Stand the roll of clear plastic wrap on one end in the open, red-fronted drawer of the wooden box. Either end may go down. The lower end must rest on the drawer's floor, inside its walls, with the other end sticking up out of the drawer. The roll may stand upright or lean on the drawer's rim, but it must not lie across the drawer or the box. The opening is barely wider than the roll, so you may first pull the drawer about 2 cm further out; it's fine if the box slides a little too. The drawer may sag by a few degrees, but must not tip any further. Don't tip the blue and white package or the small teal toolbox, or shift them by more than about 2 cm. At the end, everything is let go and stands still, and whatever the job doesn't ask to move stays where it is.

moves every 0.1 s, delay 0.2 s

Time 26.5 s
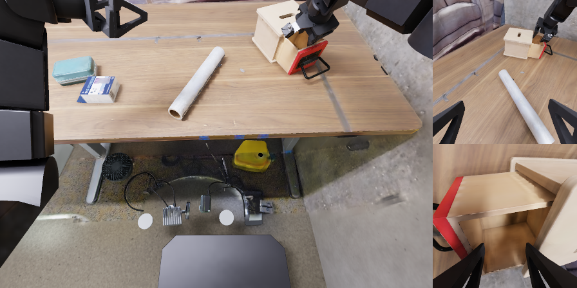C560 R569591399509591540457468584049e579520314 L457551365571537559564500423100e405576274

R502484498500500500486
R502466498501500500492
R500449499503502501500
R499434502505504502500
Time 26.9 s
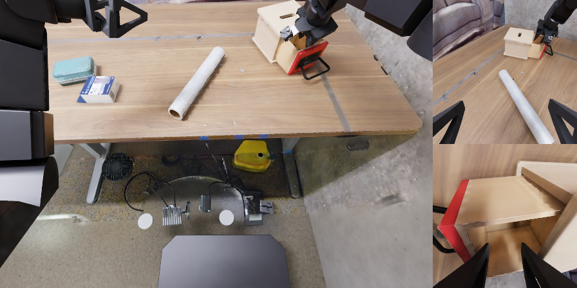C560 R569593396510593535456472585034e581519314 L457551365571537559564500423100e405576274

R493442507507510505505
R491460508507515507505
R488479503504518509507
R489492499502519508505
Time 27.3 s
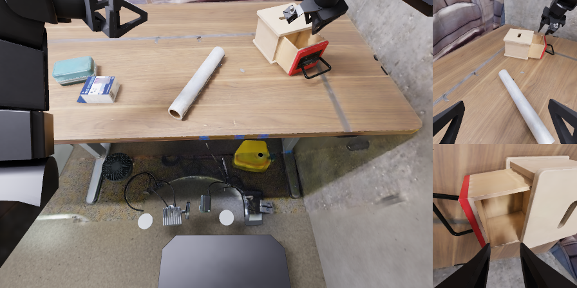C560 R567577395513591538470467589037e586519312 L457551365571537559564500423100e405576274

R483496498502518509507
R482493499503518509505
R483490501504518510507e501520497
R482490500504517509505e500516497
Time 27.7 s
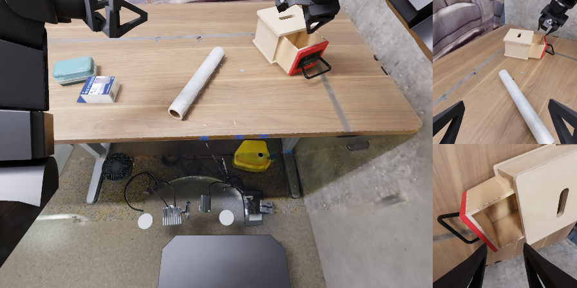C560 R564578393516592535499465594045e587529311 L457551365571537559564500423100e405576274

R487487501504516504507
R484488500504517507505
R480488500504516507507
R479487499505515507505
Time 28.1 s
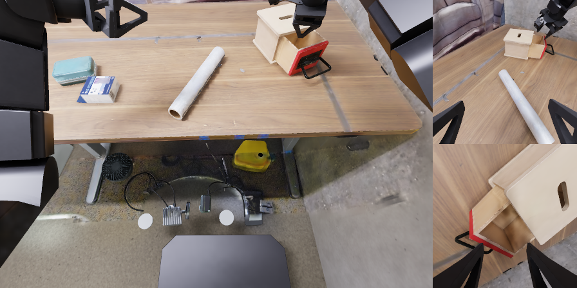C560 R559579391517593532529464589053e586539309 L457551365571537559564500423100e405576274

R481486499505516507507
R481486499505516507505e498502500
R481487500504517507506e504486503
R489486500504516502500
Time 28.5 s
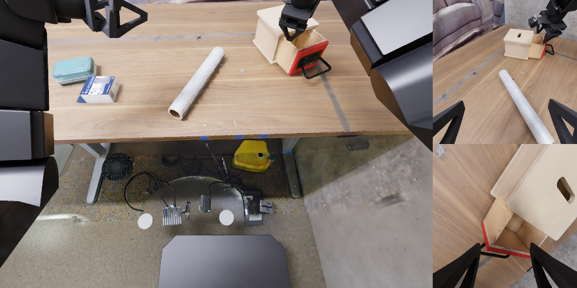C560 R551580389513594530556468577061e584545308 L457551365571537559564500423100e405576274

R498484501504517501507
R498478503506517503505
R494476504506517503507
R490480502505517504505
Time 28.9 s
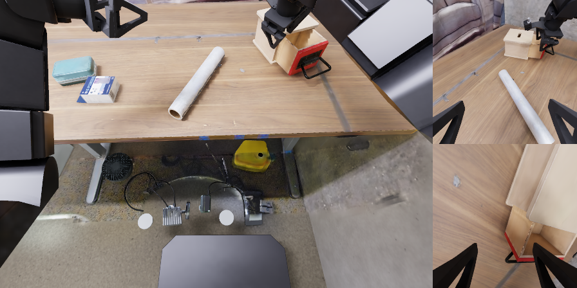C560 R545583387514595527576472559068e584543309 L457551365571537559564500423100e405576274

R492481503505516503507
R489481503505516504505
R486483502505517504505
R479484501505515505500
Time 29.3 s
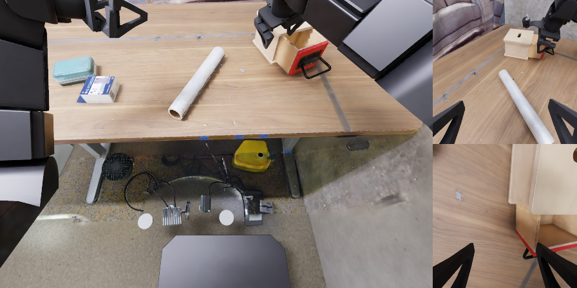C560 R543584385515596525591477534076e582541310 L457551365571537559564500423100e405576274

R473486500505515505500
R472490498504516506500e479489508
R472496497503515505500
R476494500504516504500
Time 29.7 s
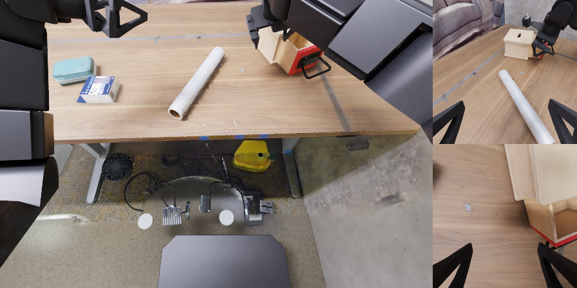C560 R535587383513596523598485508078e577541312 L457551365571537559564500423100e405576274

R477498500504517505500
R480502499503516505500e478493505
R488502499501510504500e487488504
R494495503503508500500
